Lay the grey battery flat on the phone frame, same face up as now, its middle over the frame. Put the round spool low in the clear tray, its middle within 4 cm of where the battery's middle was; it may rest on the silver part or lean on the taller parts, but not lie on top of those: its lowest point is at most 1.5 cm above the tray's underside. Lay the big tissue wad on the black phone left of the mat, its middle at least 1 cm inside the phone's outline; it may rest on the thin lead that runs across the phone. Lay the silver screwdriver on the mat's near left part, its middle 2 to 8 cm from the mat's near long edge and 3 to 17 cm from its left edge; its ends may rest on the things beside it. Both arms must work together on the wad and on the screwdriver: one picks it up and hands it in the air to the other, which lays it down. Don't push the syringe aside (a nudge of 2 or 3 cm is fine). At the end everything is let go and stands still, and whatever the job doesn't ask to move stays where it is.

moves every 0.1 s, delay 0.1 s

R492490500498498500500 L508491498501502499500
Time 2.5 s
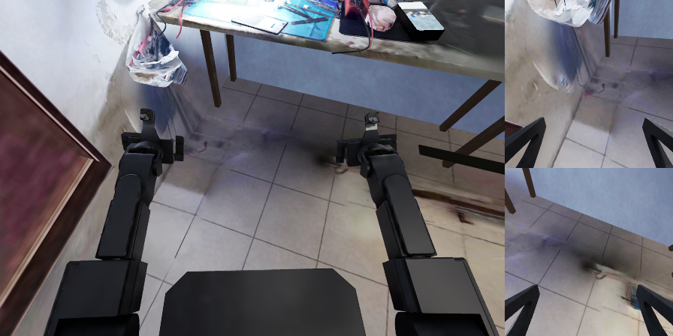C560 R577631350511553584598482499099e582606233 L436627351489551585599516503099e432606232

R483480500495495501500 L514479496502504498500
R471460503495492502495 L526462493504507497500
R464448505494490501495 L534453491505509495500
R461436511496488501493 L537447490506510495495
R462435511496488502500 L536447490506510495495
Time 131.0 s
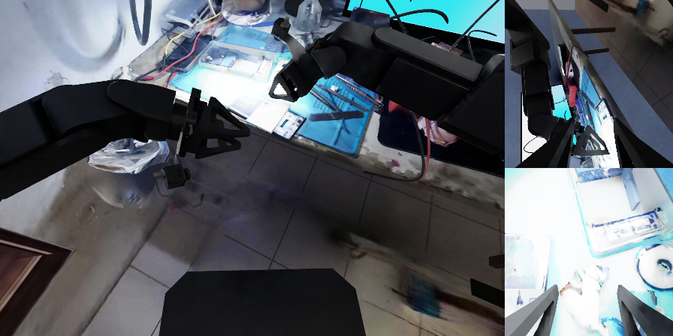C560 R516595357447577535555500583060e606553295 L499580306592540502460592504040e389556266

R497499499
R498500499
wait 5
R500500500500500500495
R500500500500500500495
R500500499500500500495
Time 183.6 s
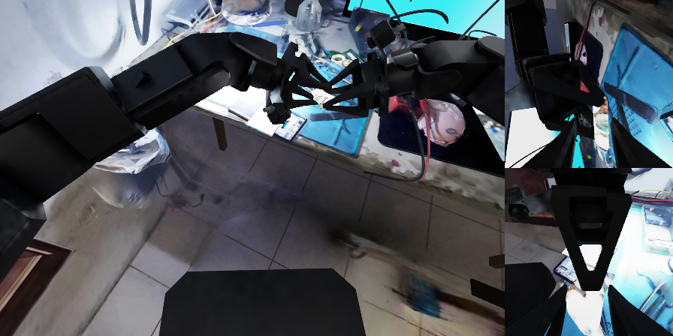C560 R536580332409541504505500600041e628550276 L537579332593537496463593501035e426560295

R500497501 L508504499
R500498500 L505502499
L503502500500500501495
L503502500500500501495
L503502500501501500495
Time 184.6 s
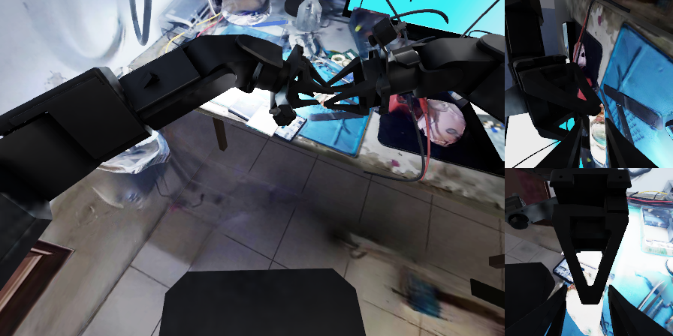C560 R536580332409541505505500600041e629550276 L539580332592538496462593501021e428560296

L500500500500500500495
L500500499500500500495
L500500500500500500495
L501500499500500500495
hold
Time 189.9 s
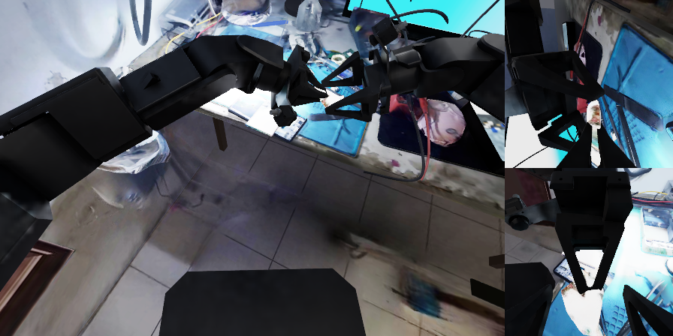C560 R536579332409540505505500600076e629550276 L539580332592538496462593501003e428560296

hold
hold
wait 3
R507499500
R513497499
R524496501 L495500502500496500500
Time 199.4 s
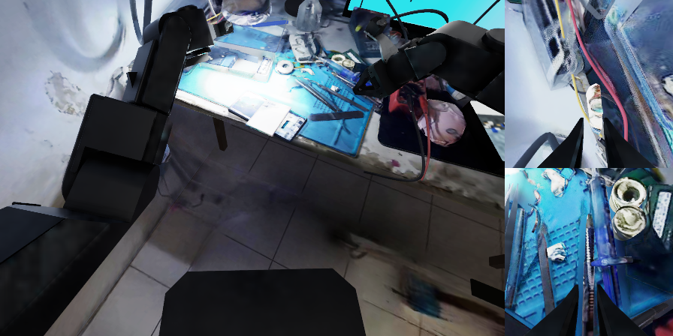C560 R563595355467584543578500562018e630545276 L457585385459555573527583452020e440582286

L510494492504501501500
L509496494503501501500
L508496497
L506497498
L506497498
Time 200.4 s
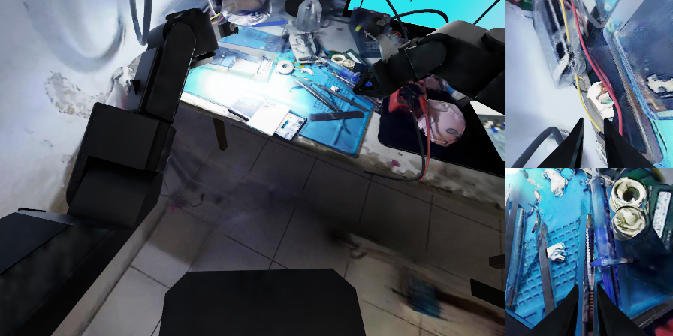C560 R563595355467584543578500562018e630545276 L459584383459552575525585454020e441584284

hold
R500500500500500500482 L505500491501500501500
R500500500500500500482 L509500483
R500500500500500500490 L517501474501502500500
R500500500500500500490 L520499469502502500500
R500500500500500500490 L517497474503502500500
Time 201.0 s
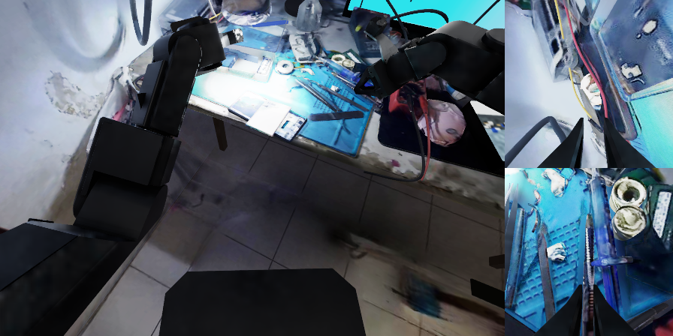C560 R563595355467584543578500562011e630545276 L464584373457550575524586456020e444589280

L518496474501504497500
L516495471498504496500
L519494469499505493500e522518481
R498499501 L519494470499506490500e525519479
R496499502 L519494469499507488500
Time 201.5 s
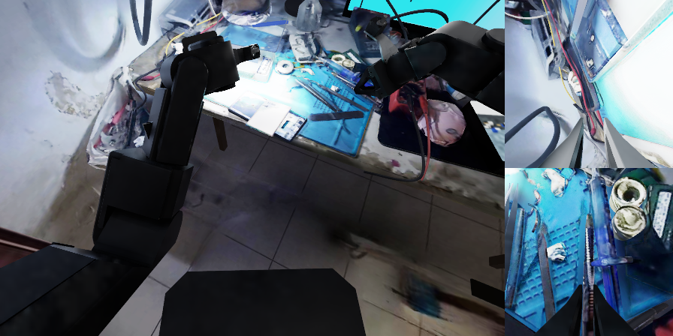C560 R563595355467584543578500562011e630545276 L474584359467555577525583451020e449596272

R496498502 L510493482500504492500
R493495503 L506493490501505490500
R489491504 L513495493501511486500
R486482507 L512495490502511485507
R485474508 L513496489501511485507e503507488
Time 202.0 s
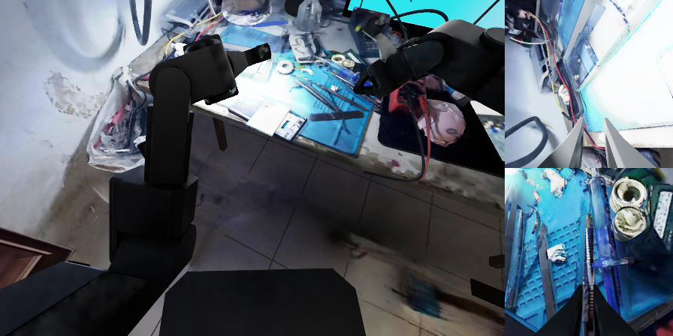C560 R562595355468585541579500562011e630544277 L483581352492558581534578447023e454601266

R484469508504496501490 L512496489501511485506
R485469506505494501490 L513495490501511485500
R484478499506489500490 L512496490501511486500
R483484494507485500490 L512496491501511485500
R486488492507484499490 L512496490500511485506e482503493
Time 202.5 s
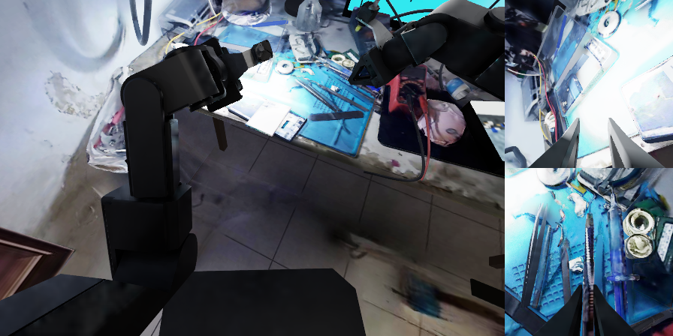C560 R555588354462583540569496572011e629543279 L492578347526554580541569440028e454604261

R488490492507485498490 L511497490500511486506e478502494
R491489492507486498490 L506502492500510491505
R492488492507485498490 L509502491497511489500
R492489492507485498490 L514503493492510490500
R491490493507486498490e501499499 L515506497487509494500
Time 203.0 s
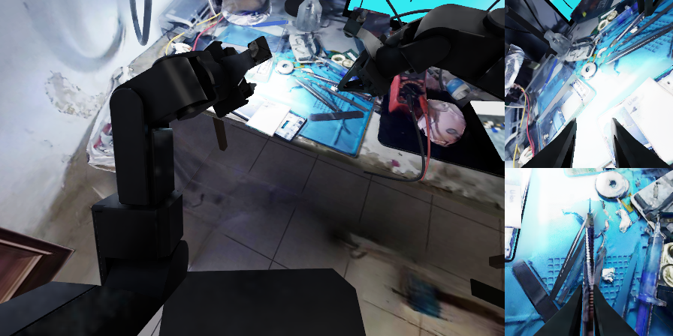C560 R549587348453581535545487589011e629542279 L502576340555546570542557429035e451604259

R492490492507486498490e501499500 L520505499484510495500e492489520
R489489492506486500490 L524498501485510494500e487485526
R488490491506485499490 L523502499487511497500
R488491491507485499490 L516509499485510498500
R488489493507486499490 L519508498484510496500e482483522
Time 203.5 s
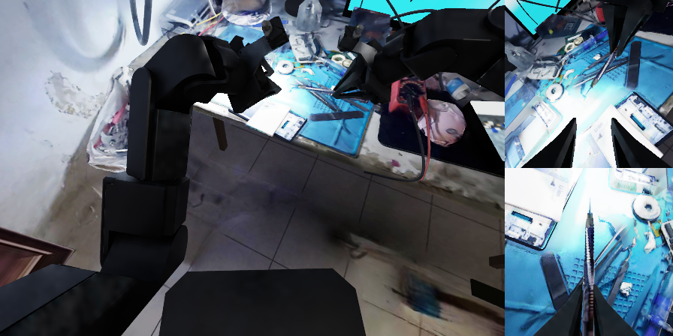C560 R545587341447580529519477596011e629541279 L515576336572554543532530410035e450600267

R488489493506486498490 L519504500486509496500e478480525
R491490497505491499490 L505507503493506502500
R489490498505492500490 L503507505493504501500
R490491496505491500490 L507504501491505498500e486486514
R489490497504492500490 L507503503492504498500e483484516
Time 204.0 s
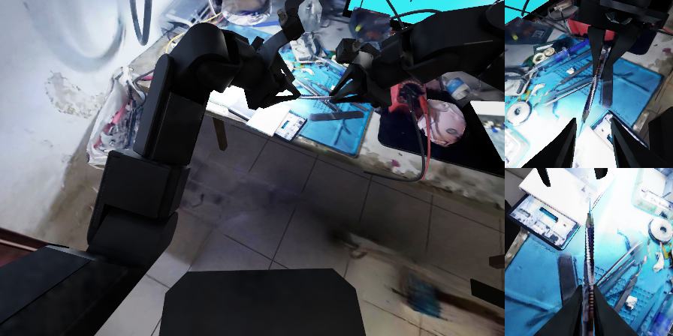C560 R542587338444579525502471596011e629540280 L525576334582553523521511403035e446594274

R490490498504493500490 L500505504495504502500
R491490500504495500490 L498505505495502501500
R492490499503495500490 L500503504496502500500
R492490499503494500490 L502501503495502499500e487488510
R492490500504494500490 L503501503495502499500e486485513
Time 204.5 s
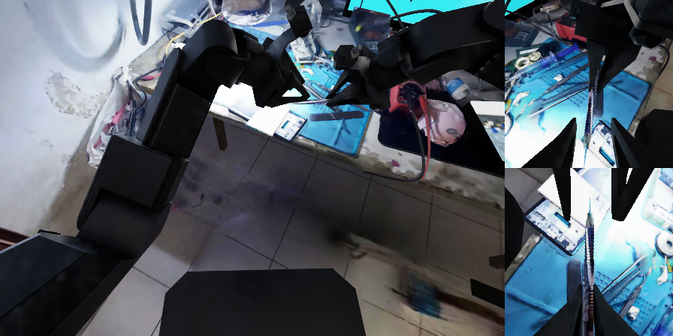C560 R540587336443579522493469595011e628540280 L529576332584552514515503401035e443590278

R492491500504495500490 L498503504497502501500
R494491501503497500490 L494504506497500500500
R494491501502498501490 L494504506
R494490502 L494502506
R495491502 L494501505
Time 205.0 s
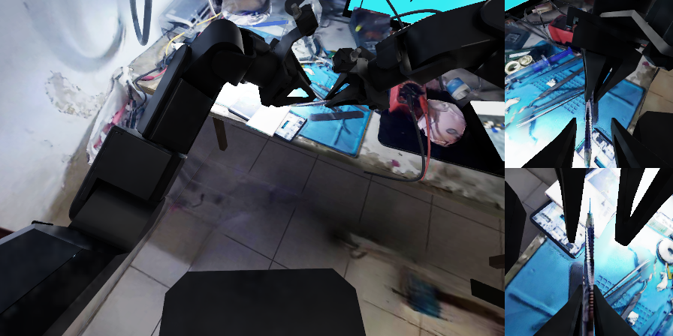C560 R540587335443579521490468594011e628540281 L530577332584553511512501401035e441588280

R495491503 L494501505
R495491503 L494501505
R496493502 L496501503
R498496500
R499498500
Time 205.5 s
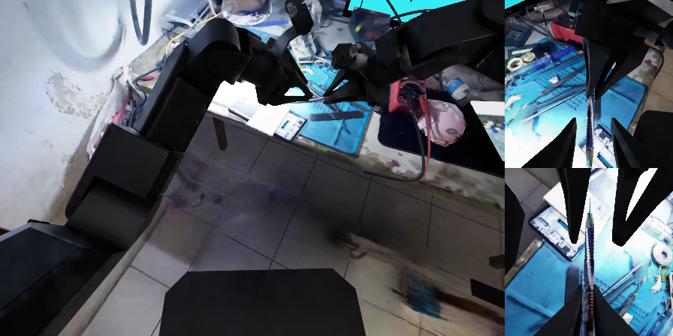C560 R539585335442579521489466594011e627540282 L529577334584553511513500401035e440587280

R500498501
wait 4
L502505501
L504510502499501501500
L504510502
L505510501
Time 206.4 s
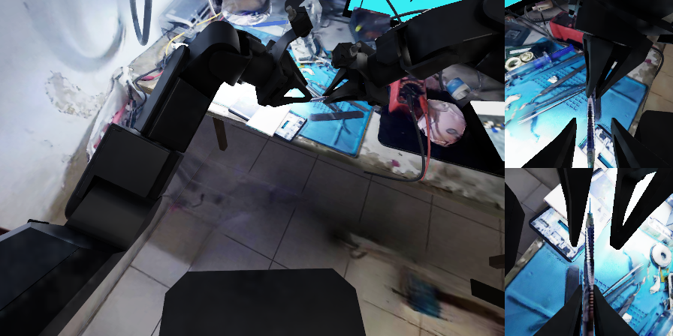C560 R539584335442578521489466593011e627540282 L529580334584553509512498401035e440587281

L506507500e499498502
L506509500e499498502
L503511501501500503500
L500509503
L500508501
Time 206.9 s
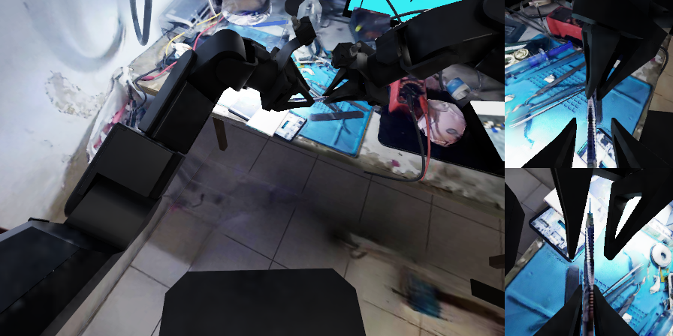C560 R539584335442578522489466593011e627540282 L531582334584553509512499401035e440587281

L500508500
L500507500
L500506499
L500506499
L500505499
L500505500500500501465
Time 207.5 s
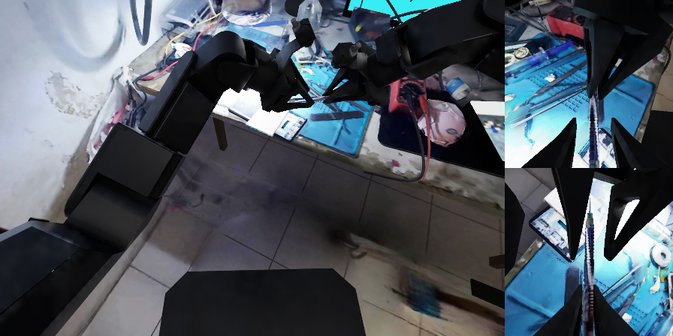C560 R539584335442578522489466593011e627539282 L531583335584553510512499401035e440587281

L500505500500500501465
L500503500499500501481
L500502500500500501491
L500502500500500501491
L500502500500500501491
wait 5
R500500500500500500530
R500500500500500500530
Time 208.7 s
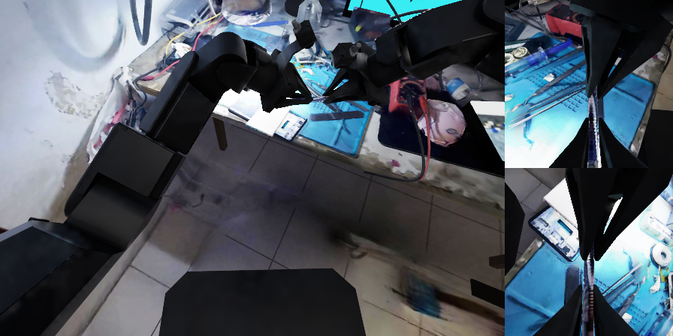C560 R539584335442579521489466593016e627539282 L531584335583555510511500401010e440587281

R500500500500500500524
R500500500500500500505 L501495499
L501496499
L501496500
L500497499
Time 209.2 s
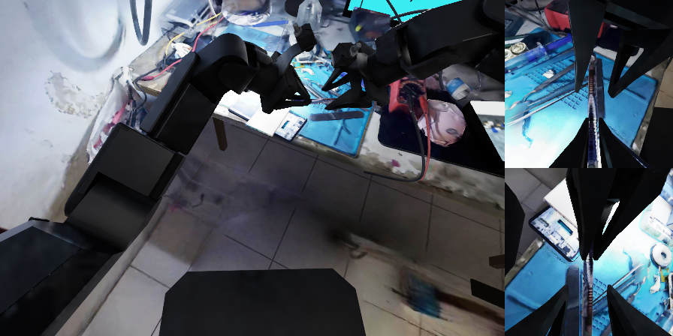C560 R539584335442579521489466593039e627539282 L531585335583555510512500401010e440587281

R500494500 L500498499
R500488500
R501483504500501500500
R503482506499501500500
R507489517496504499505 L495498501500496499491
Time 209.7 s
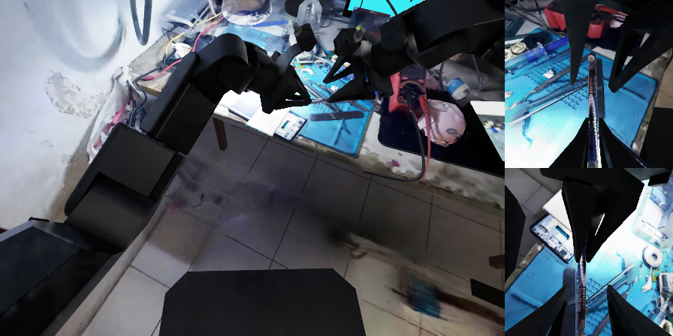C560 R538578336441578521489467594039e626537283 L531585335583555510512500401010e440588280

R511498528493507499505 L490498502500492499491
R512505533491507499506 L482501503500486500491
R514507533491508499500 L477503504500482501491
R515505534492509499505 L476500502501482500491
R515505533492509499500 L476497502501482501491
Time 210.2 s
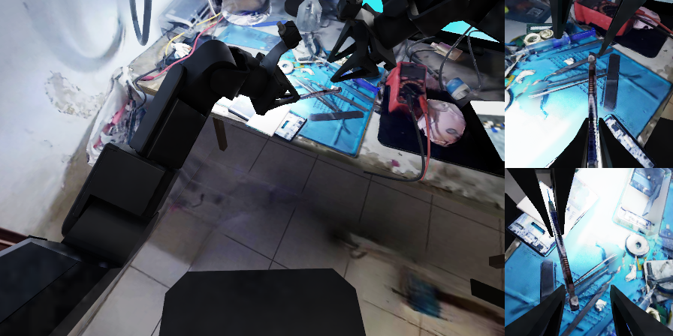C560 R542576349443581516498479598046e620532290 L523585338578555530537498407010e438593273

R514505533491508499506 L476497503501483500491
R514505532491508499500 L476497503502483500491
R515505534492509499506 L475499504501481501491
R516505533492509499500 L476498502501482500491
R515506532492509498505 L479496502501483499491e501509485
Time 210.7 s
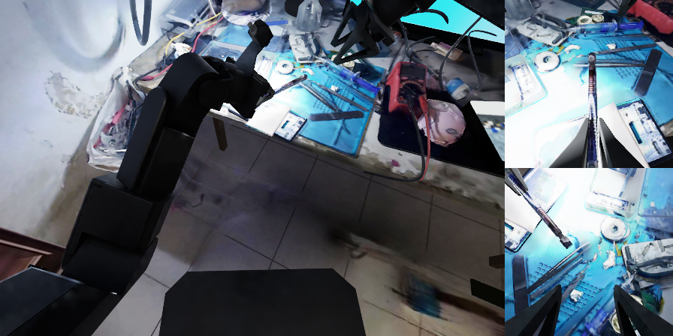C560 R546576364445583510508493599054e610528298 L509584341562556555566499425010e438600263

R512506530492508499500 L479497502500482500491e503508487
R501510521495506499500 L480497502501483501491
R493515514498505498500 L481498501501483500491
R486517505 L484499502500482499491
R482519503 L490497502500483497491
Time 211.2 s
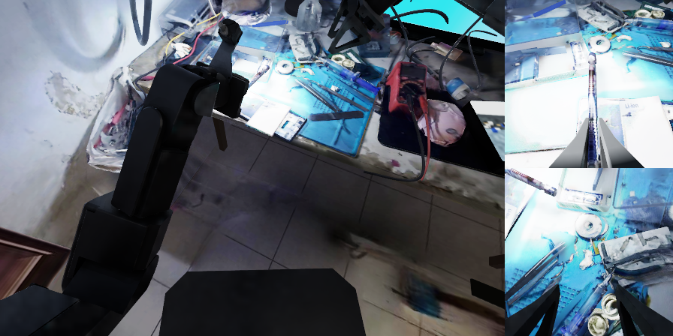C560 R543578373447584509514498599057e599526305 L495584344538557573588502453010e440603256

R481520502e486515506 L496498503501483496491
R481523501e486517505 L497500503501483497491
R480524501497502502500 L501503502500484496491e523505496
R481523501 L500503504500483496491e521503499
R486519500 L501505504500484499491
